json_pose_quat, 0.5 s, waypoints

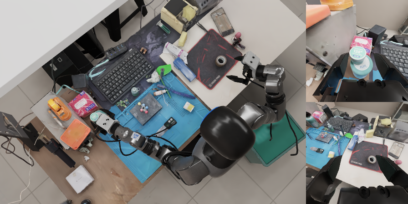R 161 -278 202, 75 31 -59, 34 -94 -5, 82. L 407 256 102, 91 22 -36, 24 -97 1, 60. Camera 122 203 1201, 15 -15 -98, -68 -73 0
{"right": {"position": [0.161, -0.278, 0.202], "rotation": [0.101, -0.880, -0.146, -0.440], "gripper": 0.082}, "left": {"position": [0.407, 0.256, 0.102], "rotation": [0.065, -0.818, -0.101, -0.562], "gripper": 0.060}}

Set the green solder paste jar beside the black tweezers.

{"left": {"position": [0.414, 0.264, 0.101], "rotation": [0.076, -0.817, -0.107, -0.562], "gripper": 0.059}}
